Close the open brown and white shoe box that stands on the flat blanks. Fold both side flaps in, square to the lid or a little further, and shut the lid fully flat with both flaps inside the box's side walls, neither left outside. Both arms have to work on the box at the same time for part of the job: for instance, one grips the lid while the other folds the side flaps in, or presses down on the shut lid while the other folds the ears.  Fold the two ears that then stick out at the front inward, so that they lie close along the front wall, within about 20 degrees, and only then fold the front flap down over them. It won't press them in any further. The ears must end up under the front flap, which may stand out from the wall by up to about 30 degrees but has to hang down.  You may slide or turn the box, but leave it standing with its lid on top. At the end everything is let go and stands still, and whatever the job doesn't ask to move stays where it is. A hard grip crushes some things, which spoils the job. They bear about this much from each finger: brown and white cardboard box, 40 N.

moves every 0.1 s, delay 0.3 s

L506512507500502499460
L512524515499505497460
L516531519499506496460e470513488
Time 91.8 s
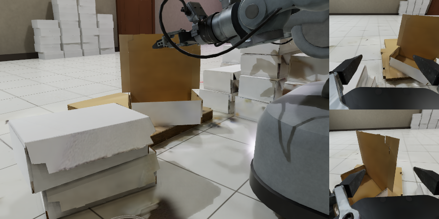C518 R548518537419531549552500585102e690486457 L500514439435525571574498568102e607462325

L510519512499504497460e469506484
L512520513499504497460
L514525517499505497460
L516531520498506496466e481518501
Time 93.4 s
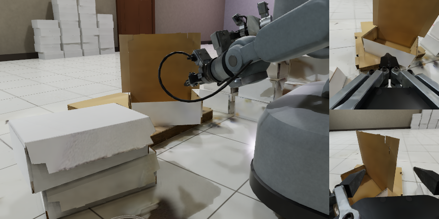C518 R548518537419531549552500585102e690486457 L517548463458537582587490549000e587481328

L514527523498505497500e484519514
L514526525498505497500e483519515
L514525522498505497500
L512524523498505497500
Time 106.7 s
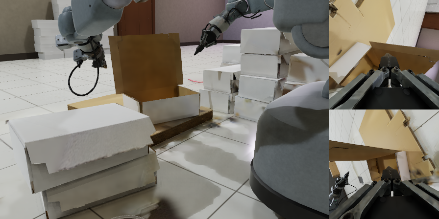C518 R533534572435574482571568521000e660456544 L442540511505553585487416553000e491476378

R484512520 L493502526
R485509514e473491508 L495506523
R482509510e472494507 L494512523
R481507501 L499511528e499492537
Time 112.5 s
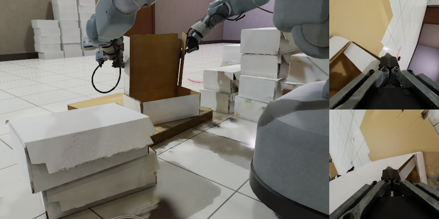C518 R513540562436575483572566521000e642450551 L456544532507553584493416554000e491477393

R508507484503502500500 L509498485501513515500
R503503491503502499500 L508500487501513515500e490484490
R501501496504501497500 L507499487502513514500e488481491
R498498500506500495500e497505499 L506503486501514514500
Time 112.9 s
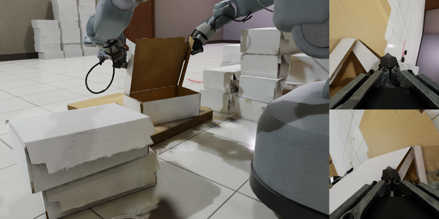C518 R517542555434574488572567521000e648450550 L461545525511555583520417552000e489474386

R496497500506500494500e493506500 L505505486501514514500
R494496499507499496500 L505506487502513514500
R496498499508498497500 L505507486502512515500
R494500495510498498500 L506509486502511516500e493486491
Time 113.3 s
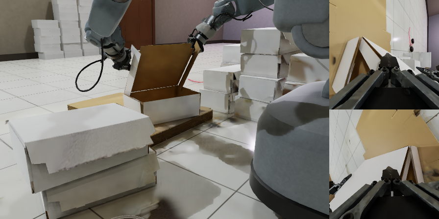C518 R517542555439579493576561524000e648451550 L465546520516556581543422545000e486469383

R493503491513497498500 L507509487502510517500e494487491
R490505484514495498500 L508512487502510518500
R489506483515494497500 L509512489503509517500
R488510479515494493500 L509516490503508517500
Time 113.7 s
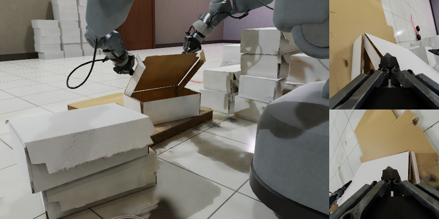C518 R514542555442581505577553534000e643452550 L469551514517558579569435533000e484466379

R488514475514494490500 L508519490503507517500
R486518472513492490500e463518495 L507515489503502517500
R487522474513490490500e463519492 L505510486502498516500
R494517483507494493500 L507503491502498509500
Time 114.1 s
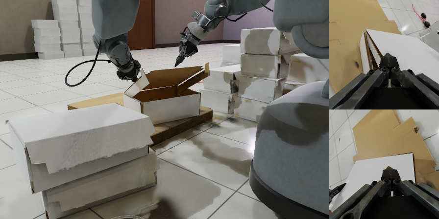C518 R510545549447583517578539549000e636455550 L472557510513559580584451522000e484465376

R495516487506495495500 L501497488503493506500
R494519489509494495500 L490494480503486508500
R493522482508492494500 L490494473503483508500
R495520487506493495500 L494492476504483507500e514507473
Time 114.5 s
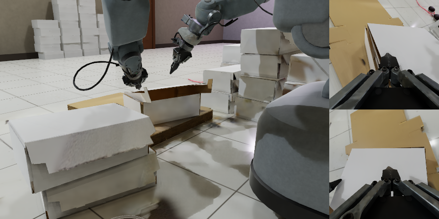C518 R506552540454585525576523561000e622461547 L474561505500559581591467524000e486466370

R498518496506495496500 L495492477504483508500e515510478
R500517498505496496500 L496494477504483508500
R502516499504496496500 L500498479503483508500
R502514501504497496500 L500501478502483509500
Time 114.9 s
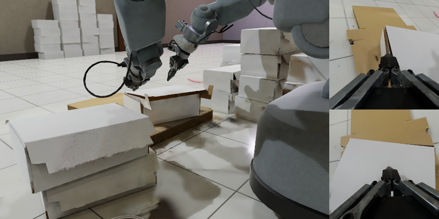C518 R502559534457585530570511571000e613464545 L469560493470554579585478548000e491468360

R502513501504498497500e495508494 L506506479502484510500
R502512501503498497500e496509494 L508512478501484510500
R503514501502498497500 L511521481502489510500
R501512502 L509524485502495511500
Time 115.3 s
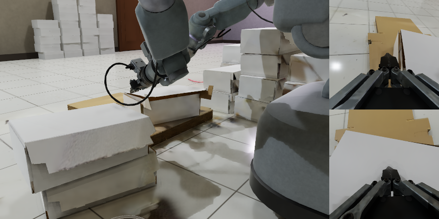C518 R502564533459585532567504574000e610465543 L468560485447547571575486565000e495473358

R501511501 L505525485501497510500e523525504
R502508501 L502521491501498507500e522521502
R501505501 L498517495501498505500
R501504501 L495511498502499504500
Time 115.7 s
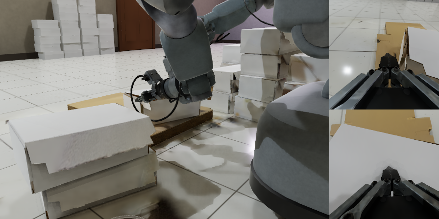C518 R502568533461586533566501575000e609468541 L474567479433536565568495573000e502483361

R501504501 L495509499502499504500
R502504501 L496508499501499503500
R502503501 L497507499500500503500e514510498
R502504500 L498506499e515510496
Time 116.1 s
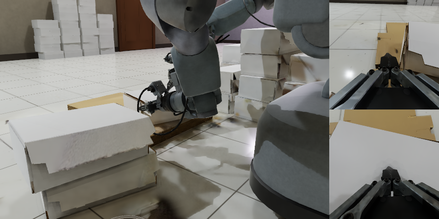C518 R502570534461586533566501575000e608469541 L475573477430530565567497574000e509490363

R502504500 L496507497501499502500
R502505500 L496505499502499503500
R503505500 L495502499
R503505500 L494500499
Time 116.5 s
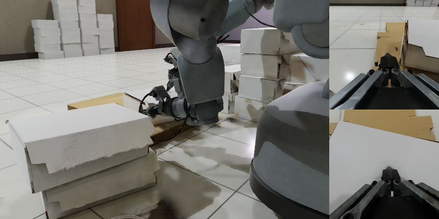C518 R502570534460586533566501575000e608469540 L477577477430528566568499573000e513493363

R503504500 L493498499
R503504500 L494497500
R503504500 L494497500
R503504500 L494497500
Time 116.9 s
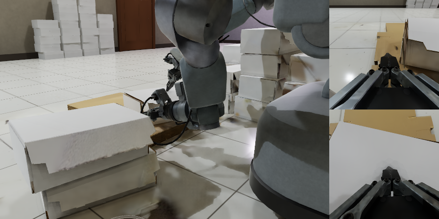C518 R502570534460585534566501575000e608469540 L477578477429526566568499573000e515495364

R503504500 L495498500
R503504500 L497498500
R503504500 L498498500
R503504500
R503504500
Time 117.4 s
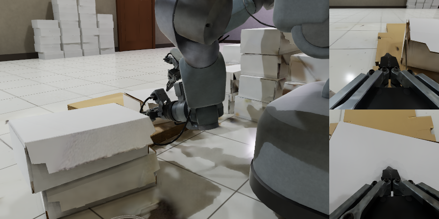C518 R502570534460585534566501575000e608469540 L476578477429526565568499574000e515495364

R503504500
R503504500
R503504500 L513502507500501500500
R503504500 L526505514500503500500
R503504500 L533506518499504499500
R503504500 L530507515498505499500e517510501
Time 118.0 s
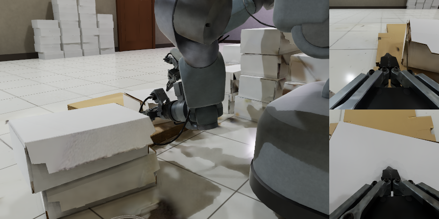C518 R502570534460585534566501575000e608469540 L476577478429525565568500574000e516495365

R503504500 L522502514499505499500e516508498
R503504500 L517500512500503499500
R503504500 L510492510
R503504500 L508486510500502500500
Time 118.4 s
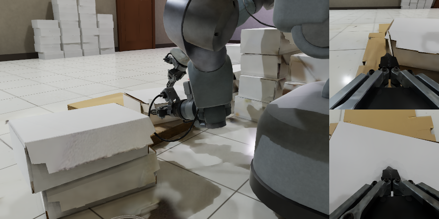C518 R502570534460585534566501575000e608469540 L487578485434526570573500569000e519498366

R503504500 L505481510500503500500
R503504500 L502480509
R503504500 L503488509500502499500e501499496
R503504500 L503495509e504502499
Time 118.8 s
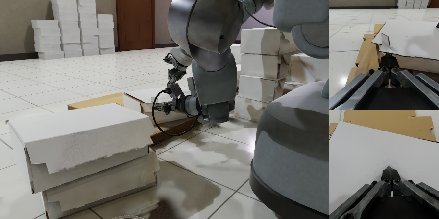C518 R502570534460585534566501575000e608469540 L490574489436526572574500567000e520498366

R503504500 L501507508
R503504500 L501515510500501500500
R503504500 L497519511
R503504500 L494520511499501500500
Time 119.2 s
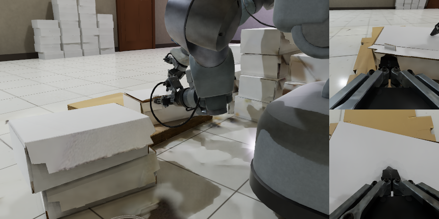C518 R502570534460585534566501575000e608469540 L490570492437526573576499565000e519498365

R503504500 L496515510
R503504500 L496510506
R503504500 L503505500499502500500e505502497
R504504499 L509501497499504500500e504500490
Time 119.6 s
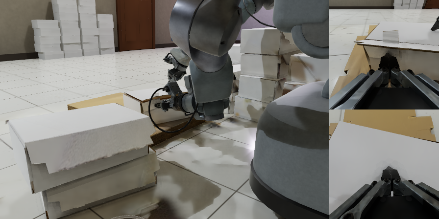C518 R502570534460585534566501575000e608469540 L489577498438526574577499564000e521500370

R504504499 L520499487499506499500
R504504499 L528499480499508499500
R504504499 L526500482499507499500
R504504499 L532501492498508498500
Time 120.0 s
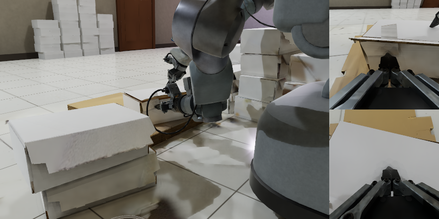C518 R502570534460585534566501575000e608469540 L491577497441526577579500561000e522500369

R503504499 L539500499497511498500
R503504499 L539501499497511498500e502496487
R504504499 L537501503497509498500e505500492
R504504499 L536501508497508497500
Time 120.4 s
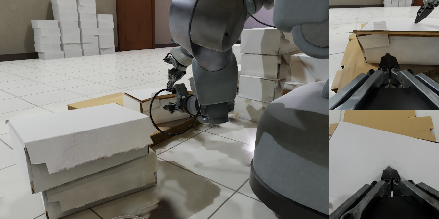C518 R502570534460585534566501575000e608469540 L501576493450528582585500552000e521498362

R504504499 L538499513497508498500
R503504499 L527500509498506499500
R503504499 L527500510498504499500
R504504499 L530501511497504499500
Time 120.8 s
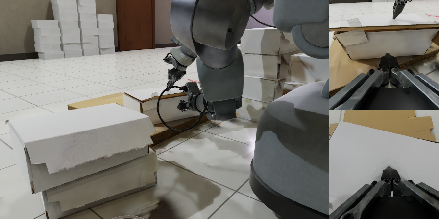C518 R502570534460585534566501575000e608469540 L515576495461533586591500541000e521497360

R504504499 L540499515498505498500
R504504499 L526500509499503498500e510506504
R503504499 L525501508498501499500e514508504
R503504499 L531502508497500499500
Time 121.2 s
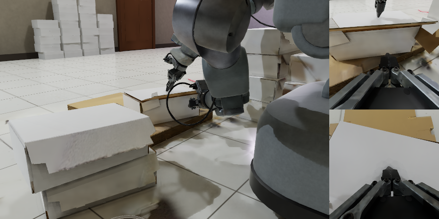C518 R502570534460585534566501575000e608469540 L526576499467536587594500535000e523499363

R504504499 L540500512497500498500
R504504499 L527501506
R504504499 L527502508
R503504499 L530503512498501499500
